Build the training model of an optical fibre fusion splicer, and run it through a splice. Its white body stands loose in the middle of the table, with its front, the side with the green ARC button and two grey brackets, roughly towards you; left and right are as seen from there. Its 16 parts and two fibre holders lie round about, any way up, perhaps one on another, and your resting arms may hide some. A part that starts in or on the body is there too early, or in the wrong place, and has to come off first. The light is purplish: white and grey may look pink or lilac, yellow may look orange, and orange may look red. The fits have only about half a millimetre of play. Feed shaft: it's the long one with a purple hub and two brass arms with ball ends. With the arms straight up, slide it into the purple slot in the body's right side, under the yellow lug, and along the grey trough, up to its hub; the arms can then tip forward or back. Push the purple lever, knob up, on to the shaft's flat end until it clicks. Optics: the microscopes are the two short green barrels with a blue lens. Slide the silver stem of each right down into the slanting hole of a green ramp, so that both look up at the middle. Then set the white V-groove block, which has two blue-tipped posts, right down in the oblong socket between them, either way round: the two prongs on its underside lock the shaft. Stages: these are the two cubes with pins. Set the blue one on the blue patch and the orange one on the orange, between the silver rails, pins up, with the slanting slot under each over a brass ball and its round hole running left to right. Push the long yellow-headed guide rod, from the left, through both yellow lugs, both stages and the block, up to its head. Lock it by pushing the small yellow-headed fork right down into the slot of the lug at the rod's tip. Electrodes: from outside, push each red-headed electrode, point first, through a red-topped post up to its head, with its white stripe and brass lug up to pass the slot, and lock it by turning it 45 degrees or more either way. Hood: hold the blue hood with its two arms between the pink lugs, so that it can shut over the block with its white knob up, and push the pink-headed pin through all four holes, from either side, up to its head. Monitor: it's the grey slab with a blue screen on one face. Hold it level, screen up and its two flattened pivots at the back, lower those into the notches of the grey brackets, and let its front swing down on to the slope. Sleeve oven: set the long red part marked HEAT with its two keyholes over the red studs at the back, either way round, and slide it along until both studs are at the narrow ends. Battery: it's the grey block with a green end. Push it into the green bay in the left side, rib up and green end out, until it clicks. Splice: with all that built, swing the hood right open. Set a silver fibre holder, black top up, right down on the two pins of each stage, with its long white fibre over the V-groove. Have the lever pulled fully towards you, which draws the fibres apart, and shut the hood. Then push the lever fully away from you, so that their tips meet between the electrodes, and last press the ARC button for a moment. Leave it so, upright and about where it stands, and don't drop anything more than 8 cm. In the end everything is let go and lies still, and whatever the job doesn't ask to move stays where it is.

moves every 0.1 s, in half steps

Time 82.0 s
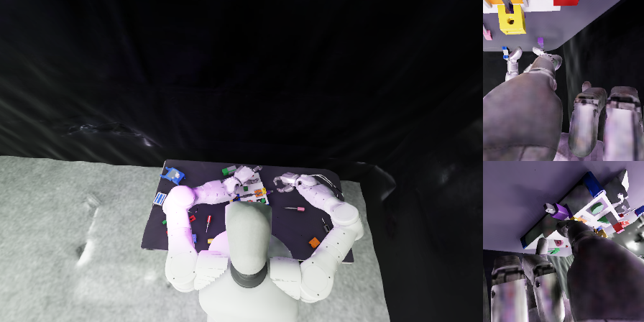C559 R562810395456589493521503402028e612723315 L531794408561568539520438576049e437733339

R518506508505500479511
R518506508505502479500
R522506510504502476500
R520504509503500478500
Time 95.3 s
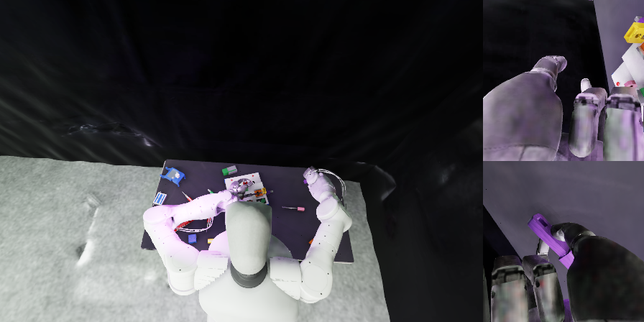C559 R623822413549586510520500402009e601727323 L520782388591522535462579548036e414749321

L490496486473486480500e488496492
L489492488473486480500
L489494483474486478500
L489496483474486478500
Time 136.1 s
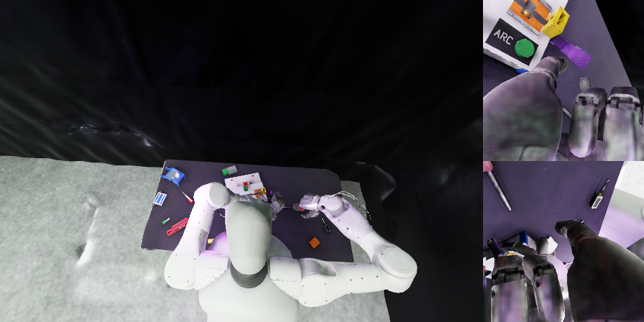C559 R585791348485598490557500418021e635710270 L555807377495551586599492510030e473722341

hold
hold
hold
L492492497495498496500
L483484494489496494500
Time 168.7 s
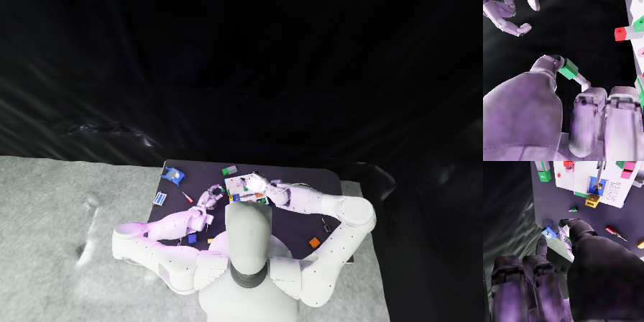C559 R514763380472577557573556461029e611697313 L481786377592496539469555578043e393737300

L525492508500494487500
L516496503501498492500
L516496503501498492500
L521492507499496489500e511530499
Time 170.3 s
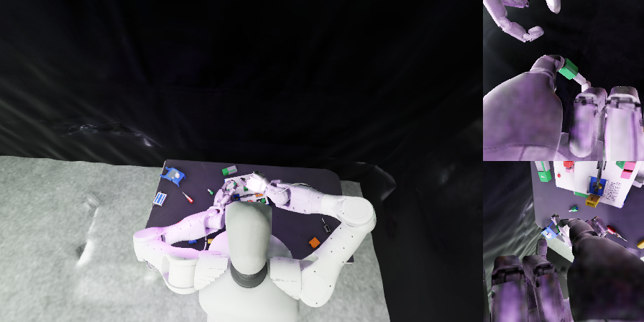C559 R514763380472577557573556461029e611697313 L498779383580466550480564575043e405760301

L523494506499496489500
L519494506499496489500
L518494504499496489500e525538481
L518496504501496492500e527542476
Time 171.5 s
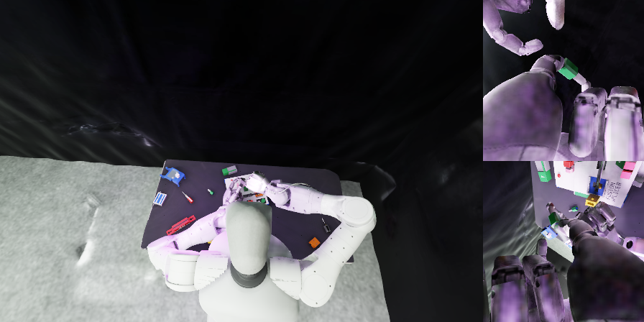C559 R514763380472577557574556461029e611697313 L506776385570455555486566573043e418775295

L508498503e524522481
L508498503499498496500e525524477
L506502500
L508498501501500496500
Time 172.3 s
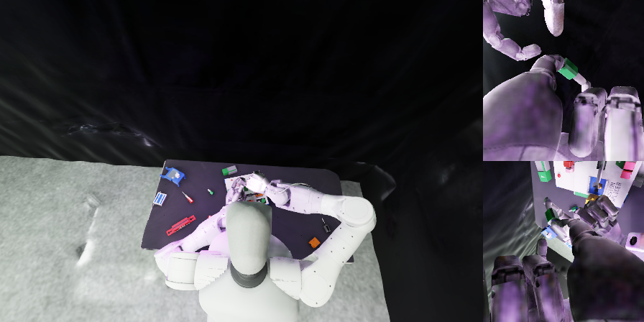C559 R514763380472577557574556461029e611697313 L509775386567451556488567573043e425781290

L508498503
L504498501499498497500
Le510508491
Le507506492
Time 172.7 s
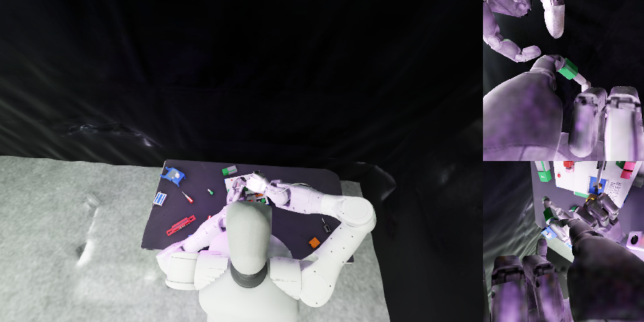C559 R514763380472577557574556461029e611697313 L510775386565450557488567573043e427782289

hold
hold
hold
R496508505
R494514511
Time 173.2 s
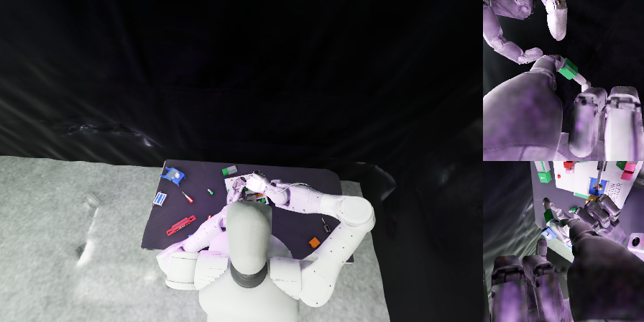C559 R514764381472577557574555461029e610698314 L510775386565450557488567573043e427782289

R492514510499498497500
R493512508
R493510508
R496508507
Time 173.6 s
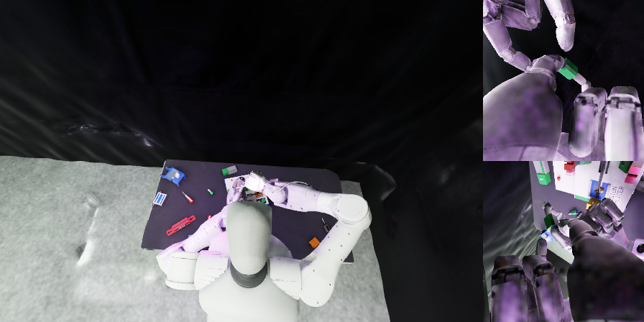C559 R513767383473578557575554461029e608699316 L510775386565450557488567573043e427782289

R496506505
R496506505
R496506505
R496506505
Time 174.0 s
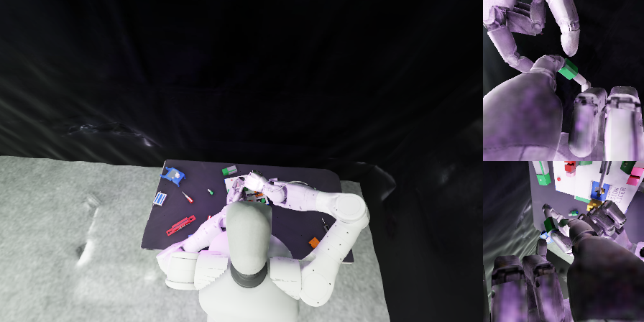C559 R512769384473578556575554461029e607700317 L510775386565450557488567573043e427782289

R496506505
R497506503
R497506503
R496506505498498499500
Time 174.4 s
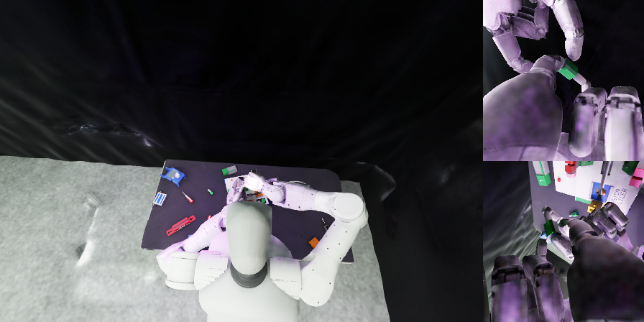C559 R512770385473578556575554461029e606700318 L510775386565450557488567573043e427782289

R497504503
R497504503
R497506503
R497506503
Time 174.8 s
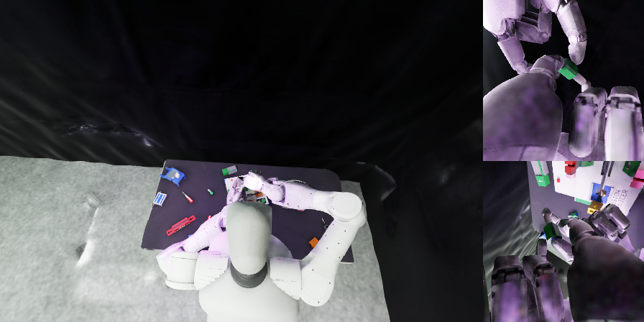C559 R511771386473579556575554461029e605701319 L510775386565450557489567573043e427782289

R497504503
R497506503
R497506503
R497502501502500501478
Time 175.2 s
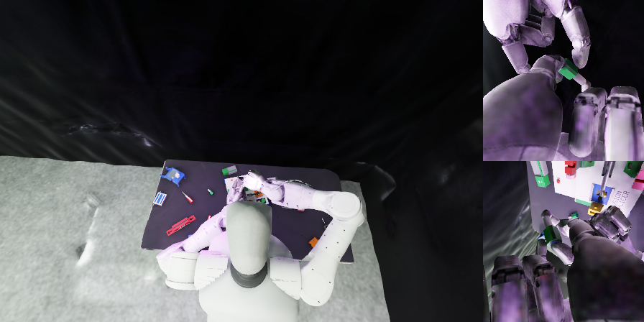C559 R511772387473578556575554461023e604702320 L510775386565450557489567573043e427782289

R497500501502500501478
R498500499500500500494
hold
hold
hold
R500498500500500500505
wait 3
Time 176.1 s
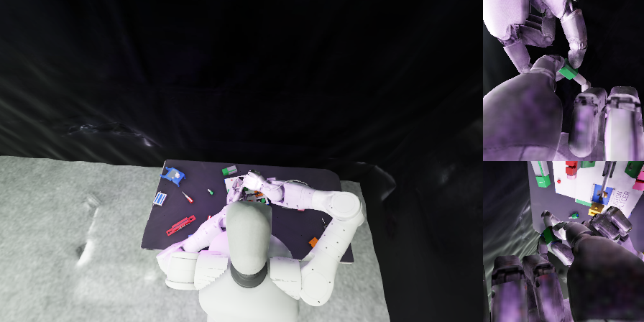C559 R511772387473578556575554461015e604702320 L510775386565450557489567573043e427782289

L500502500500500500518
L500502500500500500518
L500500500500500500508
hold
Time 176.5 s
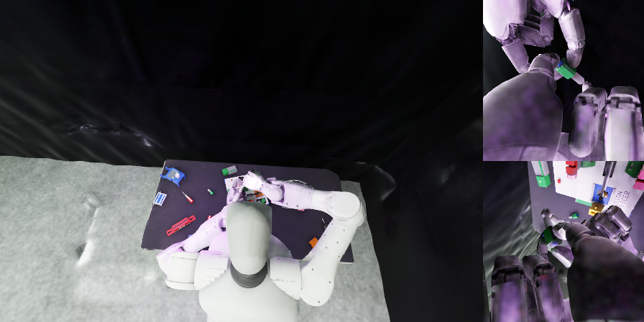C559 R511772387473578556575554462015e604701320 L510775386565450557488567573055e427782288

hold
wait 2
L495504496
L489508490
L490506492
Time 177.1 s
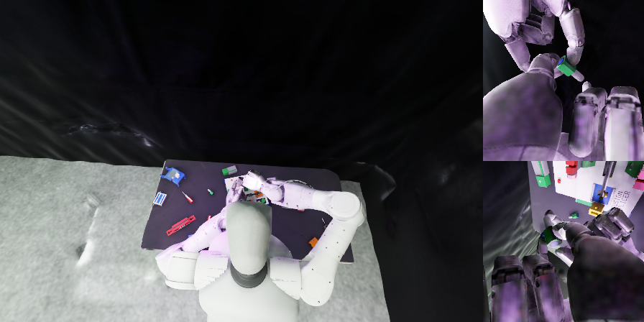C559 R511772387473578556575554462015e604701320 L509776385565450557489567573055e426782287

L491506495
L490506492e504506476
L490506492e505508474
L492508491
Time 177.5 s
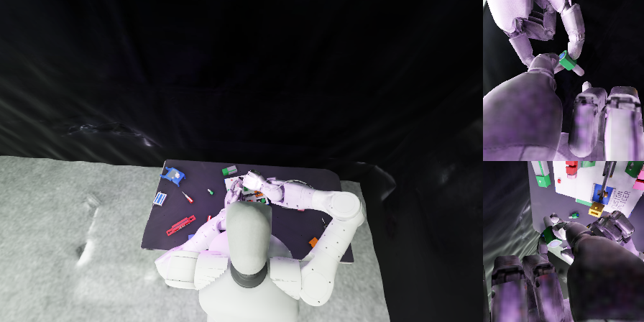C559 R511772387473578556575554462015e604701320 L507778384565450557489567573055e426783284

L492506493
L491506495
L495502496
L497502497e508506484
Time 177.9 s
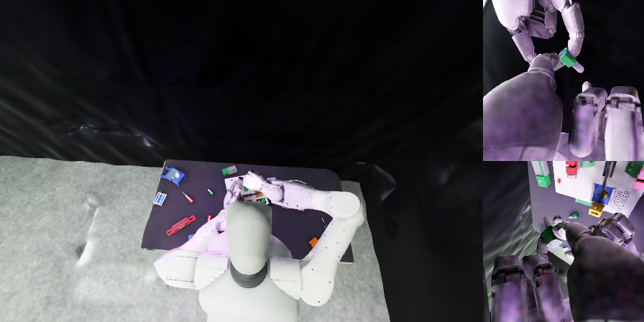C559 R511772387473578556575554462015e604701320 L506779383565450557489567573055e425783282

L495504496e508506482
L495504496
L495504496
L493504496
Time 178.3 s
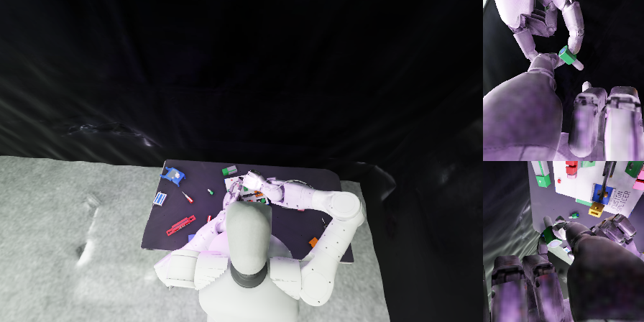C559 R511772387473578556575554462015e604701320 L505779382565450557489567573055e426784280

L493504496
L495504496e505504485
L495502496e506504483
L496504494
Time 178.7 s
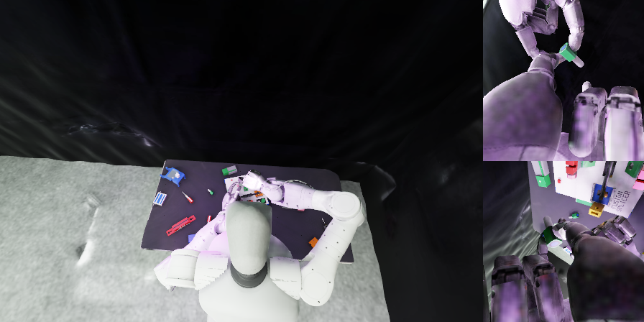C559 R511772387473578556575554462015e604701320 L504780381565450557488567573055e426784277

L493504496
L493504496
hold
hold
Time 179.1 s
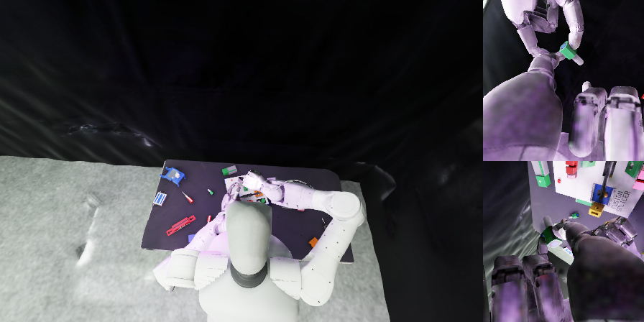C559 R511772387473578556575554462015e604701320 L503781380565450557489567573055e426784276

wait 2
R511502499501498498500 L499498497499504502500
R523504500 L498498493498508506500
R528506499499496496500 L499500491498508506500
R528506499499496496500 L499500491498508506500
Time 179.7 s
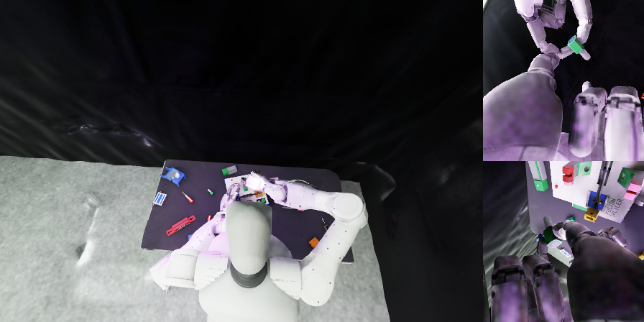C559 R514773386473579555577552463015e606701318 L502780379569452554490568573055e422782277

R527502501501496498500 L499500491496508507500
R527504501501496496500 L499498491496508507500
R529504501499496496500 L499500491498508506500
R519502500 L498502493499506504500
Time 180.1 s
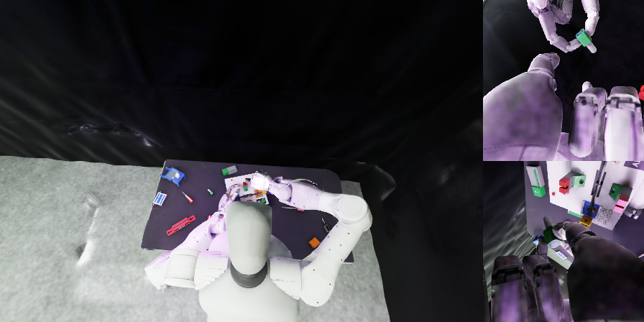C559 R521774386473580554579550465015e609701316 L502780377575457550491569572055e417779277

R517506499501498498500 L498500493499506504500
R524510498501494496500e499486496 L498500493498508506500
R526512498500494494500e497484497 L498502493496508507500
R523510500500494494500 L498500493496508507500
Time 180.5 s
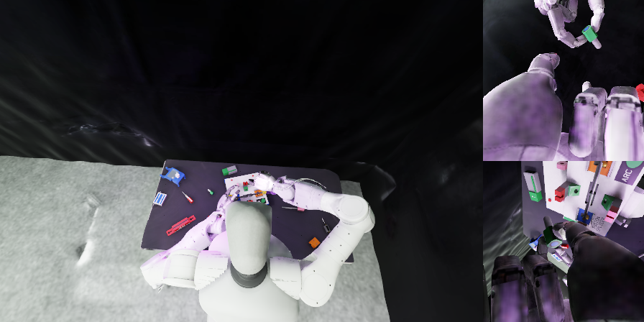C559 R526776386474580554582548469015e610699315 L502780375579461547492570571055e414776278

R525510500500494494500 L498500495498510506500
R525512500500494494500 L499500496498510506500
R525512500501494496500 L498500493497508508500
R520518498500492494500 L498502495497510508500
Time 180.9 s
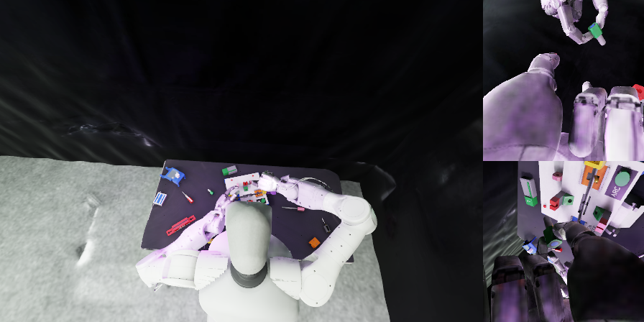C559 R531779386474581553585545473015e611699314 L502780374584466542494571570055e410773279

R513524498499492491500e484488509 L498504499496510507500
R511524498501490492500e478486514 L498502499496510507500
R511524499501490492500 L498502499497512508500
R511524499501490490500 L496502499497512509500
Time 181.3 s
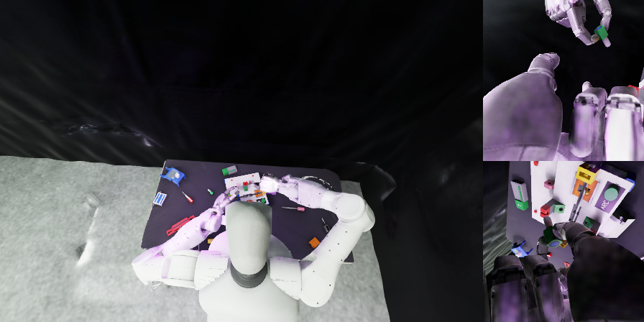C559 R534784385476583551590539479015e608698316 L501781374589472535496573569055e406770281

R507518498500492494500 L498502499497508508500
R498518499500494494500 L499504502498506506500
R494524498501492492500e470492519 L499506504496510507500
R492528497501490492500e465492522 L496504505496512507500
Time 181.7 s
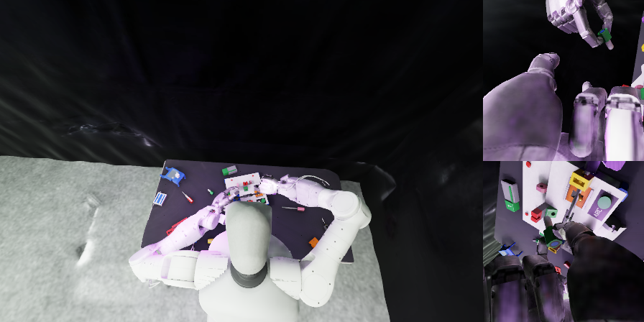C559 R534788385477584550592535484015e605697318 L501781374592476530497574567055e404767283

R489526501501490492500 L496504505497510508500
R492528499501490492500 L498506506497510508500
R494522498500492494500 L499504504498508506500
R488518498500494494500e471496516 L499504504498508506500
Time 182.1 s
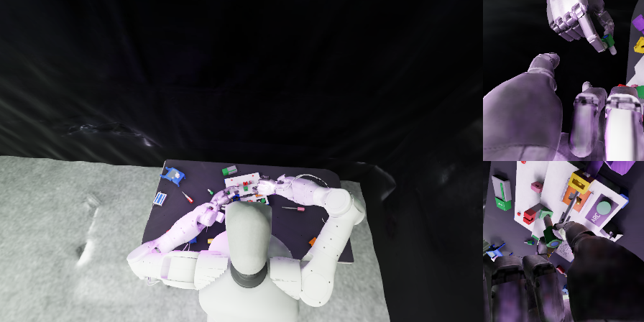C559 R532794385479585549595529491015e599699322 L501782375596482523498575566055e403765285

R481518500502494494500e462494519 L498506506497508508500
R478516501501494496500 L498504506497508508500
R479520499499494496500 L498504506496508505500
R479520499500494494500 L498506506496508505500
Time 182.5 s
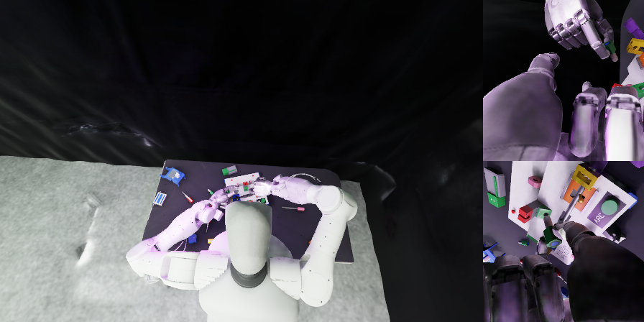C559 R527798385480585548597526495015e593699325 L500783376598487517499577564055e402763288

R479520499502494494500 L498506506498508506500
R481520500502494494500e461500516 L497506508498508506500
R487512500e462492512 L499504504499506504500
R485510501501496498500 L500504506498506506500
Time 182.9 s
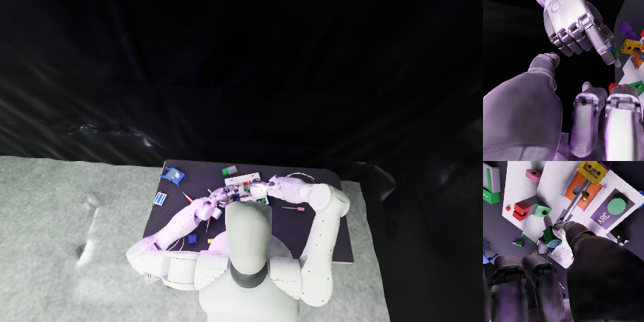C559 R524801385481586548597523499015e586699328 L500784377599491512499578563055e402763290

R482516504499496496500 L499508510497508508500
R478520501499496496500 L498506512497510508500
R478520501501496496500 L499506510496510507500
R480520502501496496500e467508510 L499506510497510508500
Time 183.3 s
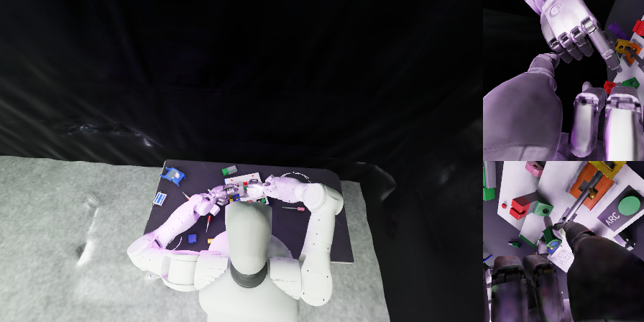C559 R520805385482586548598520502015e582702330 L499786379600497505499579561055e403762293

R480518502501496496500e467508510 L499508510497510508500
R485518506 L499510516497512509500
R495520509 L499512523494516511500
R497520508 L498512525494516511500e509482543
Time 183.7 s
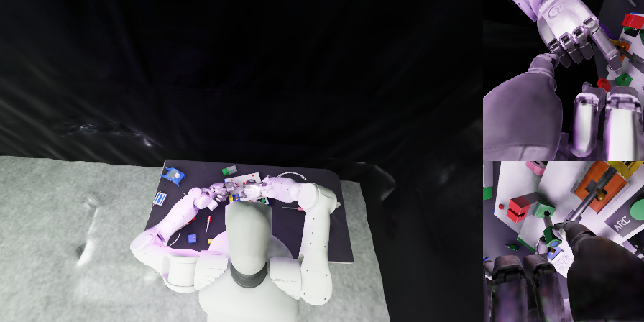C559 R517809387482586548598519503015e578705331 L499789383600504494500581558055e405761299

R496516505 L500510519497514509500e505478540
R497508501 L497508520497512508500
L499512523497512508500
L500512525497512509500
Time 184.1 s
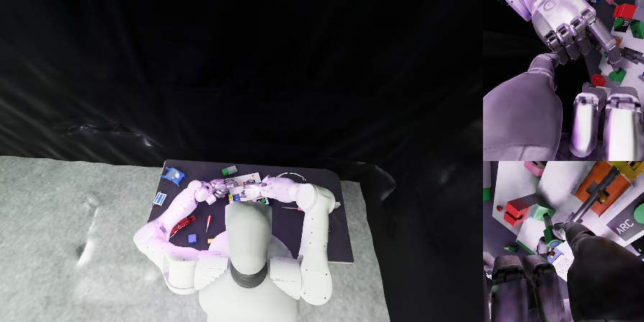C559 R517811387482586548598519503015e577706332 L498792388598510485500583556055e407759306

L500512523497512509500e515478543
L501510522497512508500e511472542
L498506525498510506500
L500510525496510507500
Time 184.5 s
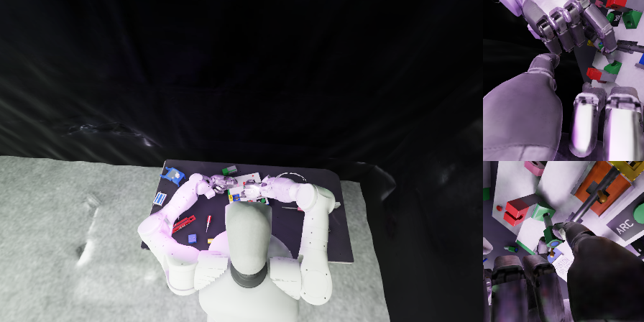C559 R517811387482586548598518503015e577706332 L498794393596515476500584554055e411755314

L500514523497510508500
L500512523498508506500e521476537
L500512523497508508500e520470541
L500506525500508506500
